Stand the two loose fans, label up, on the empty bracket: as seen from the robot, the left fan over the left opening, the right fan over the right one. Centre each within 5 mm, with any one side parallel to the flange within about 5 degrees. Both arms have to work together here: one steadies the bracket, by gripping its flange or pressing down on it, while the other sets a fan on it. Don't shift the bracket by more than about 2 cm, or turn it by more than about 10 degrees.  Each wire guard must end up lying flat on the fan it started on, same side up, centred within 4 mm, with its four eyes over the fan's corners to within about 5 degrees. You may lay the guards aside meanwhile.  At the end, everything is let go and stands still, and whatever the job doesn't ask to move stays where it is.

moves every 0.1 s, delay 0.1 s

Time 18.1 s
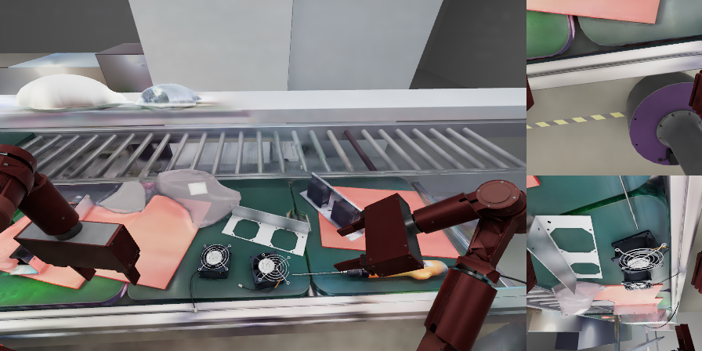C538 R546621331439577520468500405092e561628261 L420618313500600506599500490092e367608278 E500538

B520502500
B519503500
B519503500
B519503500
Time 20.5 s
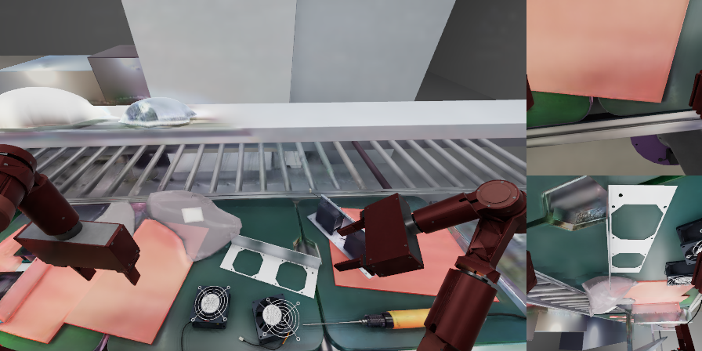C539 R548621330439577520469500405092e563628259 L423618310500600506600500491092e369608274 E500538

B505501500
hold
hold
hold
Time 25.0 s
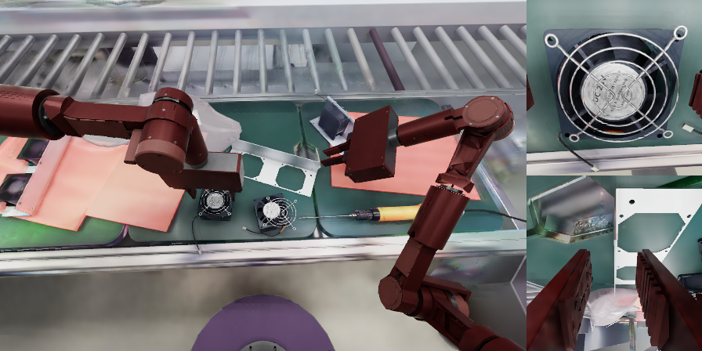C562 R540628332439576521468500405025e573632251 L469635308500600500600500494092e379550299 E500562

R495512501 L500509500
R496509500e509505495 L500507500
R497507500e511505496 L500505500
R498509501 L500505500
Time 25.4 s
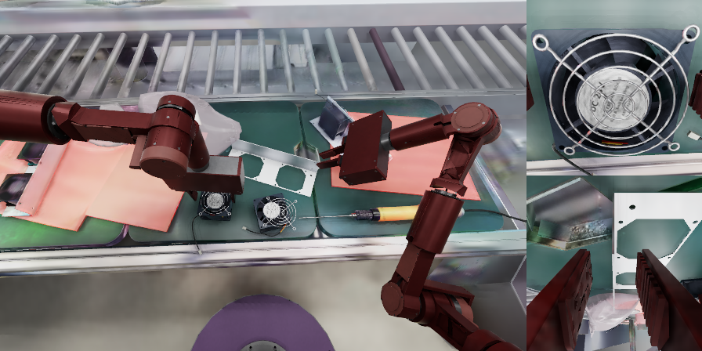C562 R538632332439576521468500405025e575633249 L469638308500600500600500494092e380552299 E500562

R498508501 L500504500e498509499
R498507501 L500503500e498509499
R497507501 L500503500
R498506500 L500503500
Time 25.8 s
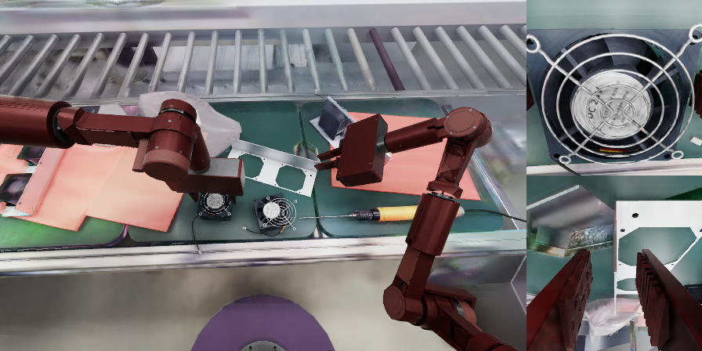C562 R537635333439576521467500405025e576634247 L469640308500600500600500494092e379554298 E500562

R499504500e506503498 L500502500
R499503500e507502499
R499502500500500500475 L500501501501500500479
R499501500500500500475 L499501500500500500479
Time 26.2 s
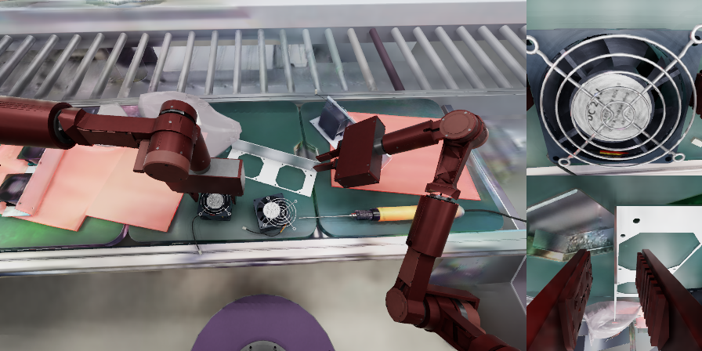C562 R537636333439576521468500405003e577635247 L469640309500600501600500494080e379554298 E500562

L500500500500500500492
L500500500500500500492
L500500500500500500492
hold
L500498500
L500496500
L500497500
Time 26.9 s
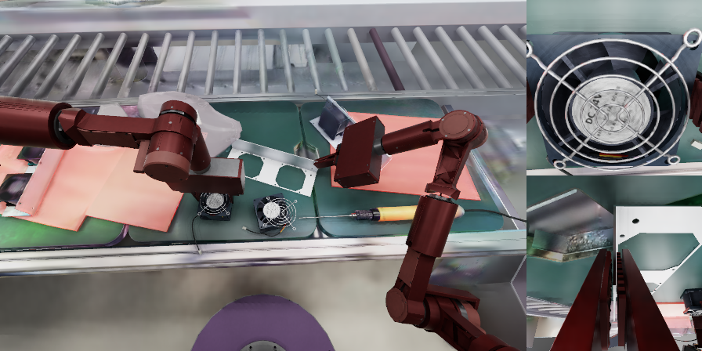C562 R537636333439576521468500405002e577635247 L469640308500600500600500494080e379554298 E500562

L500497500
L500496500e498505499
L500496499e498505499
L500497499
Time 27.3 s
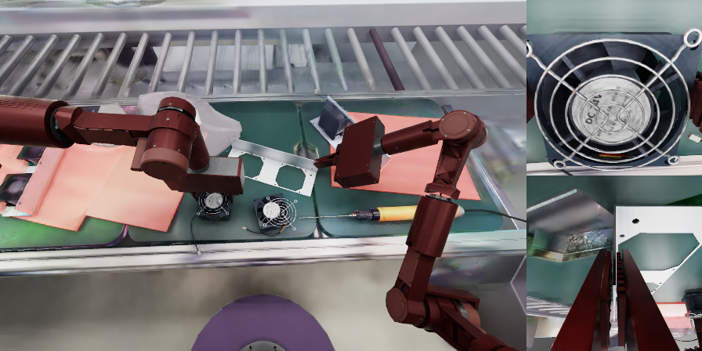C562 R537636333439576521468500405002e577635247 L469638308500600501600500494080e379555298 E500562

L500497500
L500497500
L500497500
L500497500
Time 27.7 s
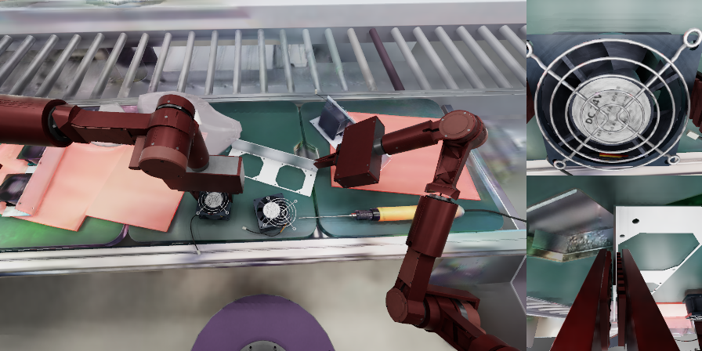C562 R537636333439576521468500405002e577635247 L469637308500600500600500494080e379555298 E500562

L500497500
L500498500
L500498500e499505499
L500498500e499505499
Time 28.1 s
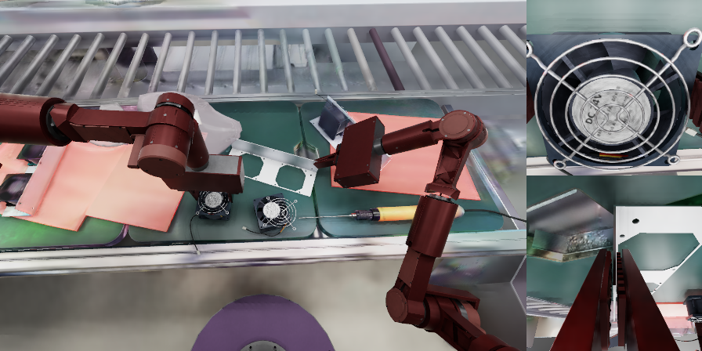C562 R537636333439576521468500405002e577635247 L469636308500600500600500494080e379555298 E500562

L500498500
Re505501500 L500498500
Re505501500 L500498500
L500497500
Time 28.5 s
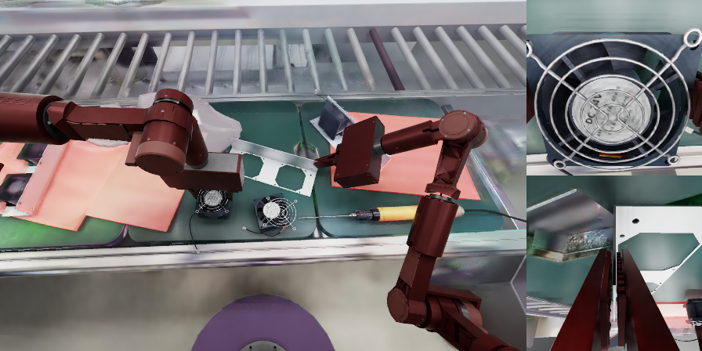C562 R537636333439576521468500405002e578635247 L469635308500600501600500494080e379555298 E500562

L500497500
hold
hold
Le499505499
Le499505499
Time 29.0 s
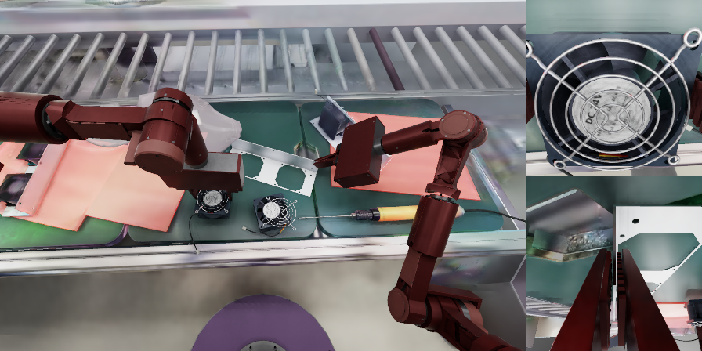C562 R537636333439576521468500405002e578635247 L469634308500600500600500494080e379555298 E500562

hold
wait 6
L503501504e503501501
L511501516500504500490e512501503
L521502530500508500490e524501506
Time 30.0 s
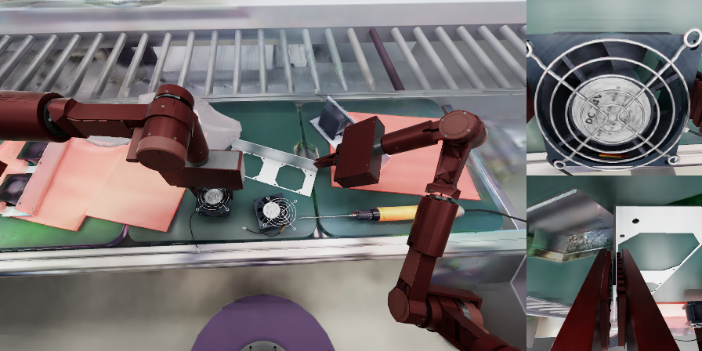C562 R537636333439576521468500405002e578635247 L471634311499600500600501491080e383556299 E500562

L528502539500509500490e533501507
L531502542500510500490e538501507
L530502540499511500490e539501505
L527501535499510499490e536501503
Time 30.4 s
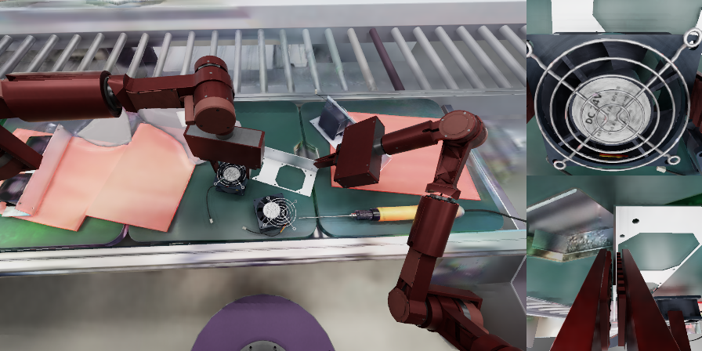C562 R537636333439576521468500405002e578635247 L482635330499600500597501475080e396556301 E500562

L521500527500508499490e528501501
L513500515500505500490e518501500
L505500505e508501500
hold
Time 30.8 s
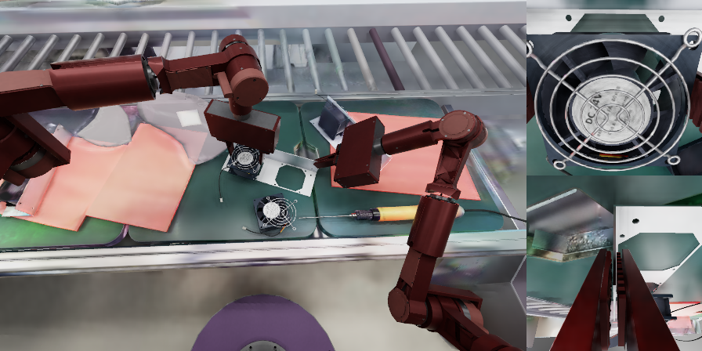C562 R537636333439576521468500405002e578635247 L489635338500600501595500468080e405556302 E500562

hold
hold
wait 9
L501501500
L501502501
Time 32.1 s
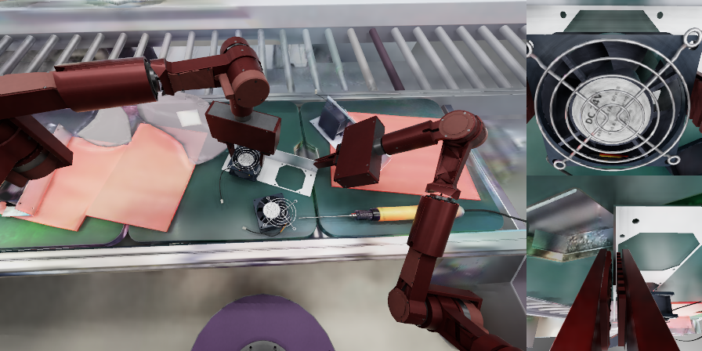C562 R537636333439576521468500405002e578635247 L489636337500600500595500468080e405557302 E500562

L501503503
L501504503
L501504503
L502503503
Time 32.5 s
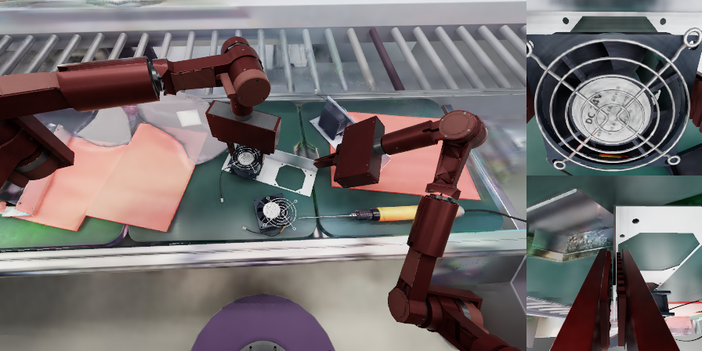C562 R537636333439576521468500405002e578635247 L489636339500600500595500468080e406557302 E500562

L502503502
L501503501
L501502501
L501502502
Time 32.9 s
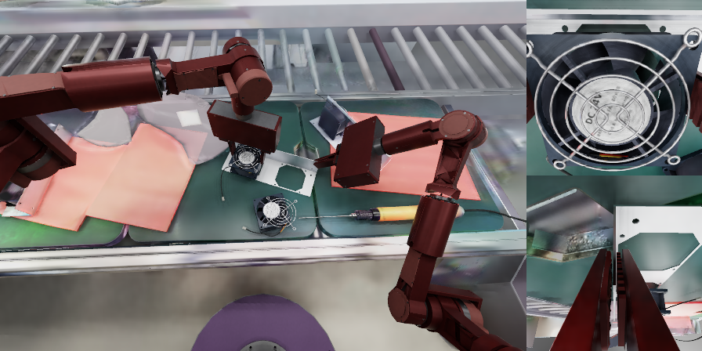C562 R537636333439576521468500405002e578635247 L489637340500600500595500468080e407557302 E500562

L501502502
L501503501
L501503501
hold
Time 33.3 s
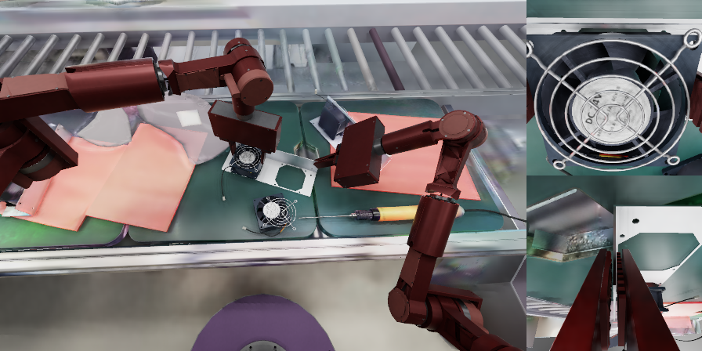C562 R537636333439576521468500405002e578635247 L489638340500600500595500468080e408558302 E500562

L500502500
L500502500
L500503500
L500503500
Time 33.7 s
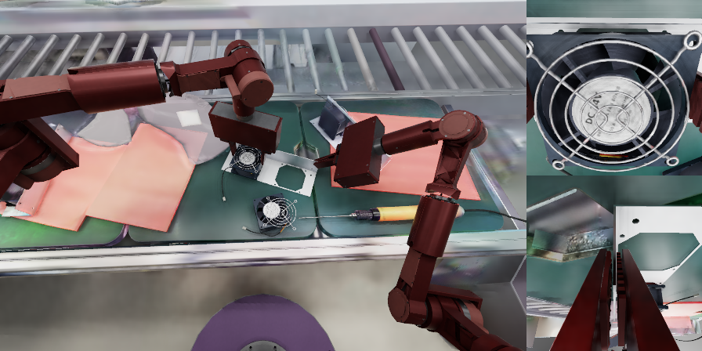C562 R537636333439576521468500405002e578635247 L489639340500600500595500468080e408558302 E500562

L500502500
L500502500
L501503500
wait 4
L500500500501501500514
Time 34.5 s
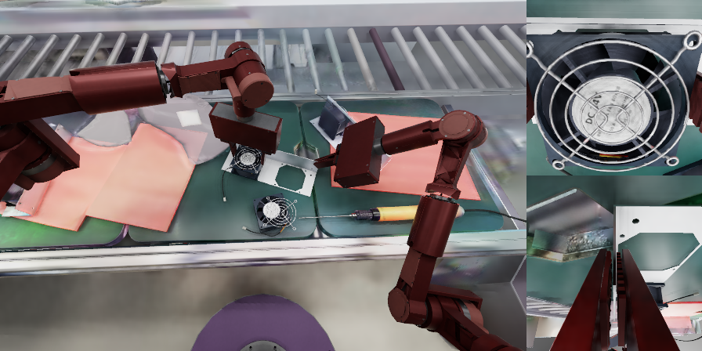C562 R537636333439576521468500405002e578635247 L490639340500600500595500468080e408558302 E500562

L500500500501500500513
hold
hold
hold
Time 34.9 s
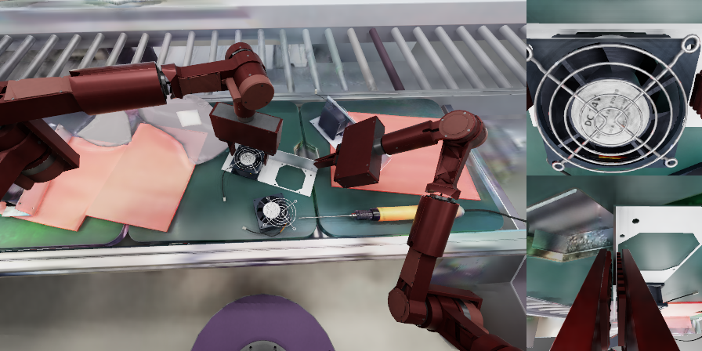C562 R537636333439576521468500405002e578635247 L490639340500600501594500467092e408558302 E500562

hold
L500495500
L500490500
L500477500
L500467500
L500474501
L500485501
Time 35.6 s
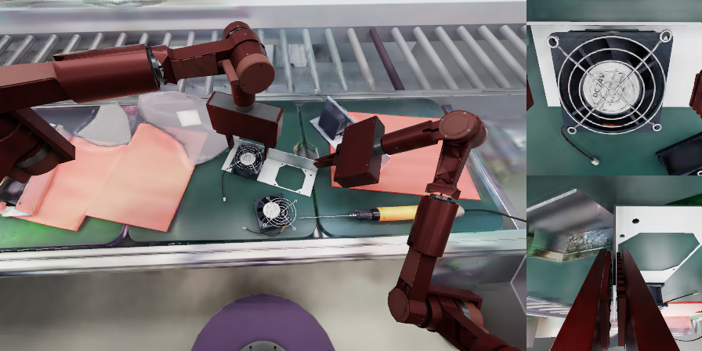C562 R537636333439576521468500405002e578635247 L490629341500600501595500467092e407554302 E500562

L500493500
hold
hold
hold
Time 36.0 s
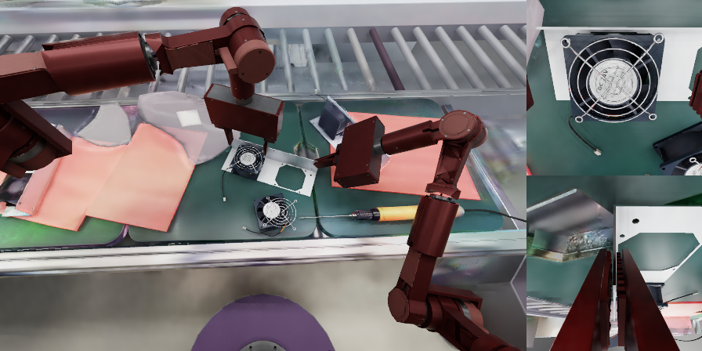C562 R537636333439576521468500405002e578635247 L490627341500600501595500467092e408552302 E500562

L504500496e502500500
L513500484500498500500e506497500
L524500470500495499500e510494500
L531500458501494499500e514492499
L532500448501494500500e517491499
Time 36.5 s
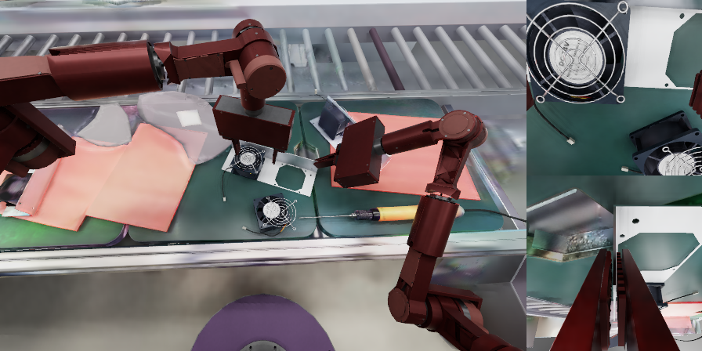C562 R537636333439576521468500405002e578635247 L499627329501600501597500475092e411550302 E500562

L529502443500493500500e518490498
L523504443499493500500e517490498
L517504449499494500500e515491498
L511504460499496501500e513493498
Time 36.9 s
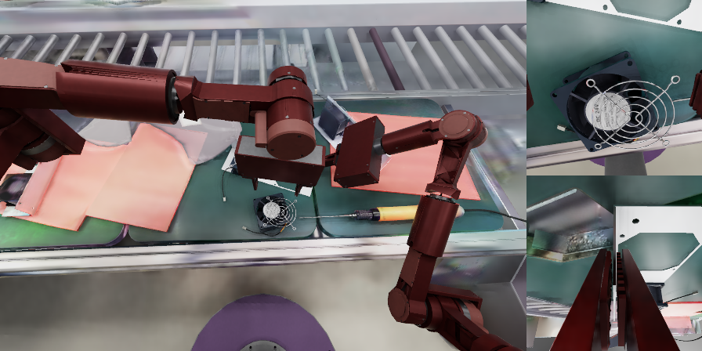C562 R537636333439576521468500405002e578635247 L509628305501600500599499486092e418547302 E500562

L505503475500498501500e508496499
L502501491e502499500
hold
hold
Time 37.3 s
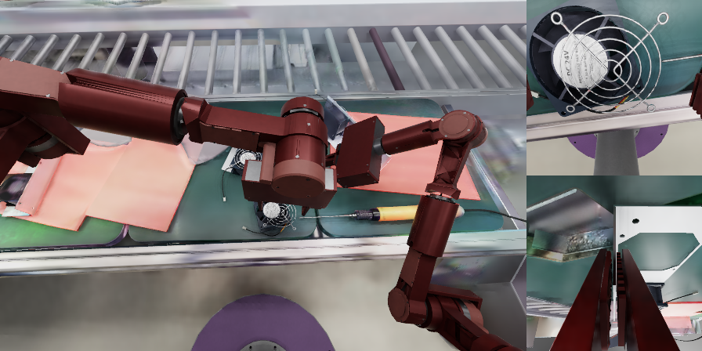C562 R537636333439576521468500405002e578635247 L511629298500600500599500488092e421545301 E500562

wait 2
L500501500
L499502500
L499505500
L500508500
L500507500
L500506500
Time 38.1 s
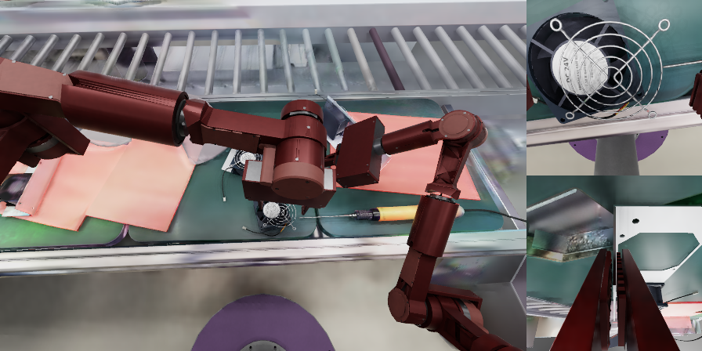C562 R537636333439576521468500405002e578635247 L511631298500600501599500487092e421546301 E500562

L500506501
L500506501
L500506500
L500504500
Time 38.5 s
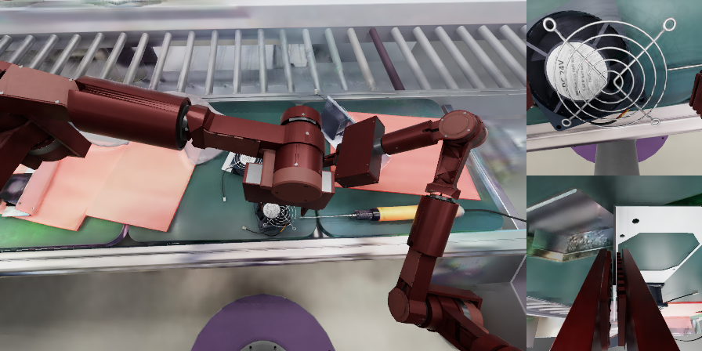C562 R537636333439576521468500405002e578635247 L511633298500600501599500487092e421547301 E500562

L500504500
L500505500
L499504500
L499503500
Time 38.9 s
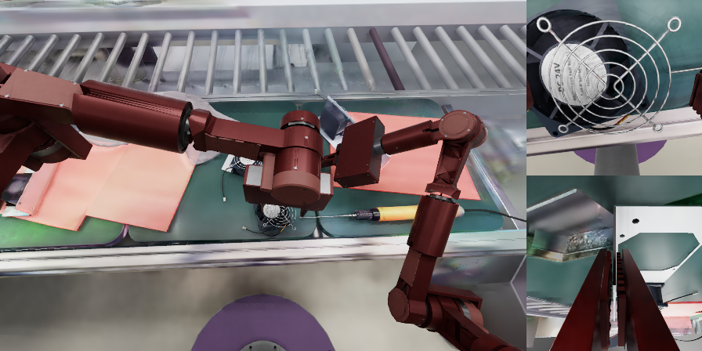C562 R537636333439576521468500405002e578635247 L511635299500600501599500488092e421548301 E500562

L500502500
L500503500
L500503500
L500503500
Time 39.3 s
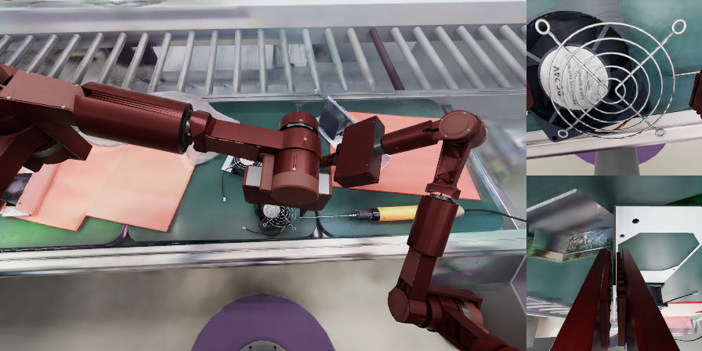C562 R537636333439576521468500405002e578635247 L511636299500600501599500488092e421548301 E500562

L500502500
hold
L501501500
L500501500499500500476
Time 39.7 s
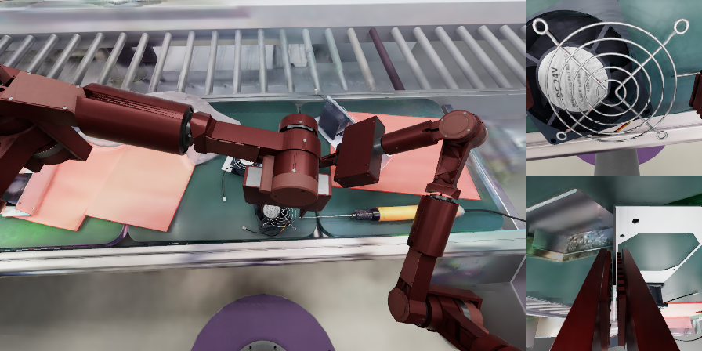C562 R537636333439576521468500405002e578635247 L511636299500600501599500488092e421548301 E500562

L500501500499500500476
L500501499500500500492
L500500499500500500495
L500500500500500500495
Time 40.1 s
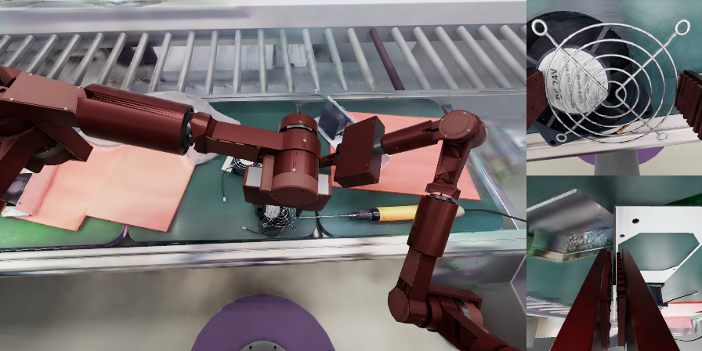C562 R537636333439576521468500405002e578635247 L511636299500600500599500487074e421549301 E500562

L500501500500500500495
L500499500500500500505
L500496500
L500495500
L500495500
L500498500
hold
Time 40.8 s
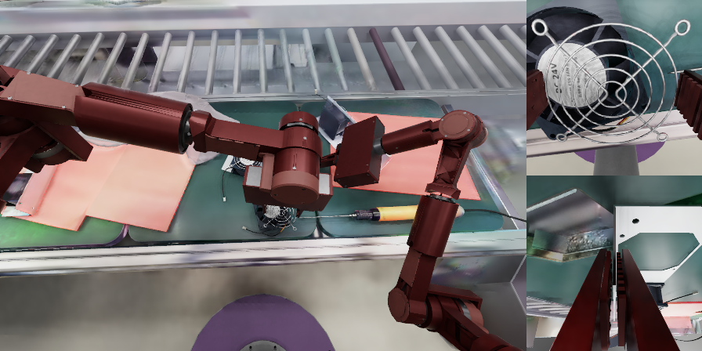C562 R537636333439576521468500405002e578635247 L511635298500600500599500487074e421548301 E500562

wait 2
L499500500500498500500
hold
L497501501500495500500
L495501502500491500500
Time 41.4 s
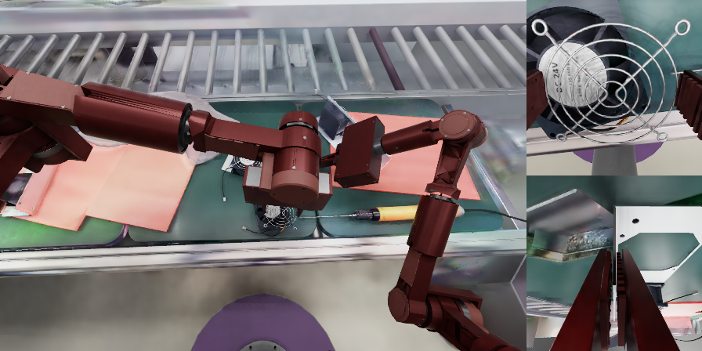C562 R537636333439576521468500405002e578635247 L510635298500600500600500492074e420548301 E500562

L495501502500492500500
L497501501500495500500
L497501501500495500500
L496501501500494500500
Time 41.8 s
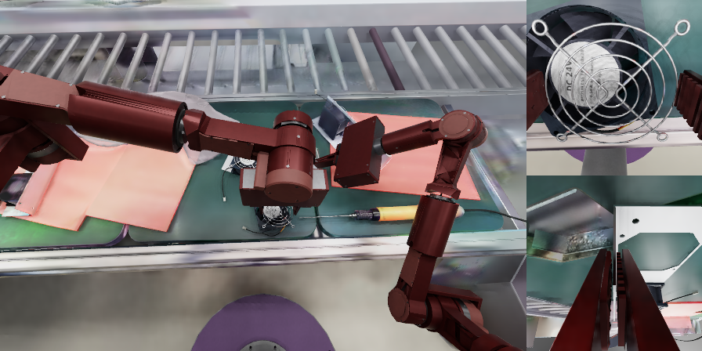C562 R537636333439576521468500405002e578635247 L509636299500600500600500501074e419548302 E500562

L496500501500494500500
L497500501500494500500
L497501501500495500500
L497501501500496500500
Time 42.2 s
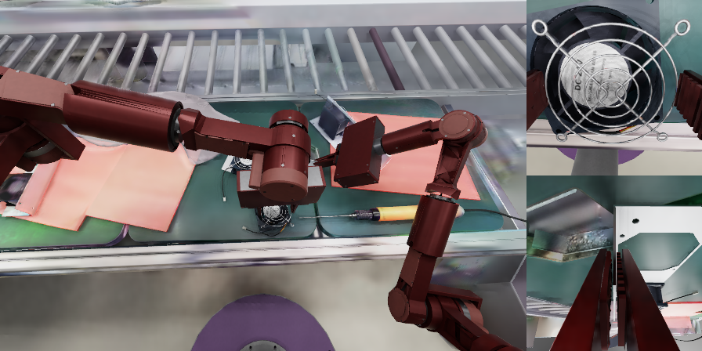C562 R537636333439576521468500405002e578635247 L507636299500600500600500509074e418548302 E500562

L497501501500496500500
L498501501500497500500
L499500501500497500500
L498500501500496500500
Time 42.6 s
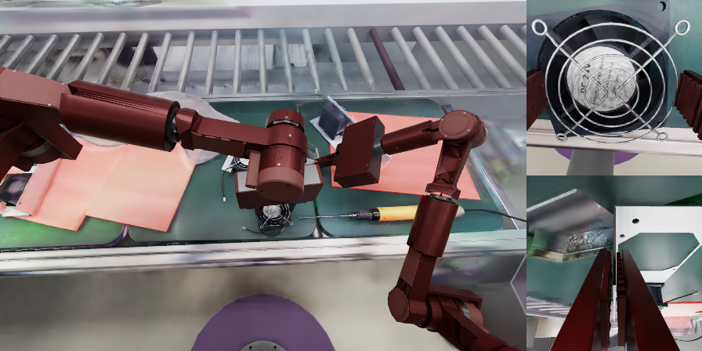C562 R537636333439576521468500405002e578635247 L507636300500600500599500513074e417548302 E500562

L497501500499496500500
L498501500499496500500
L498501501500495500500
L497501501500496500500
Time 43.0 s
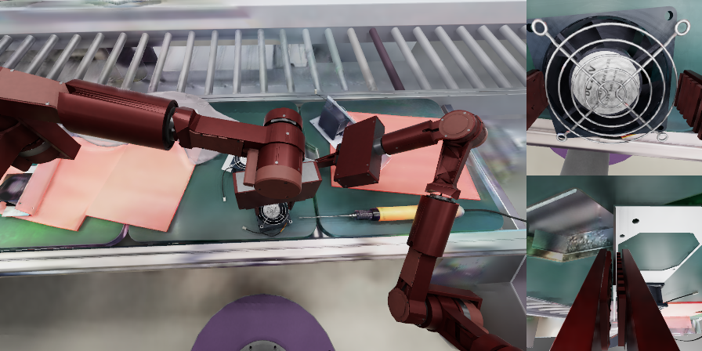C562 R537636333439576521468500405002e578635247 L506636300500600500598500519074e416548302 E500562

L497500501500496500500
L498500500500497500500
L499500500500498500500
L499501501500497500500
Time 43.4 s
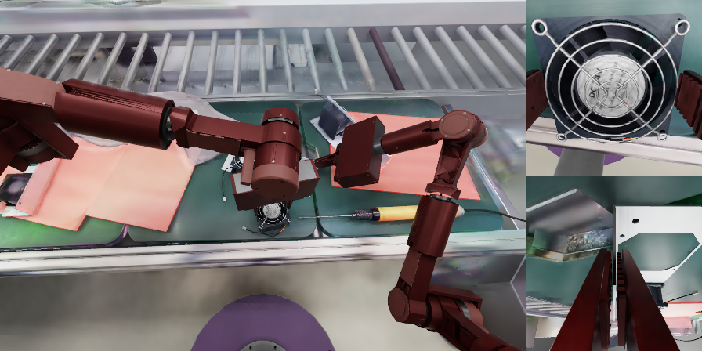C562 R537636333439576521468500405002e578635247 L505636300500600500598500522074e415548302 E500562

hold
hold
hold
hold
hold
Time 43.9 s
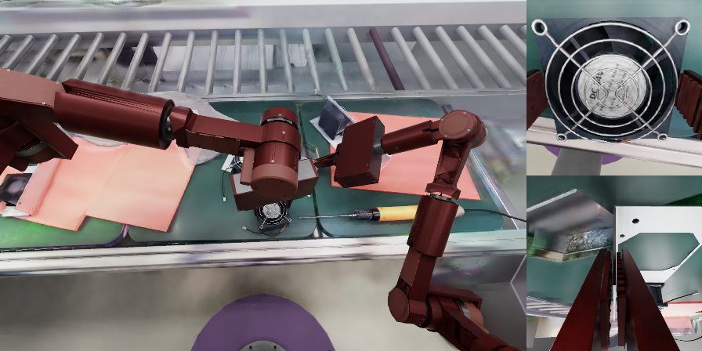C562 R537636333439576521468500405002e578635247 L505636301500600500597500524074e415548302 E500562

L499501500500498500500
L500500500500498500519
L500500500500500500519
L500501500500500500506
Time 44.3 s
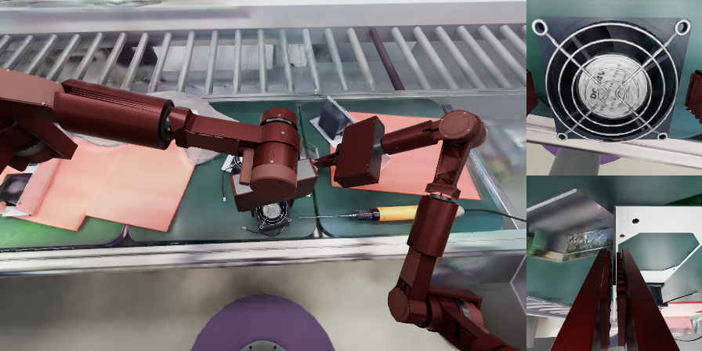C562 R537636333439576521468500405002e578635247 L505636300500600499597500525092e415548302 E500562

L500500500
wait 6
L500502502
L500503503
L499506502
L500509502
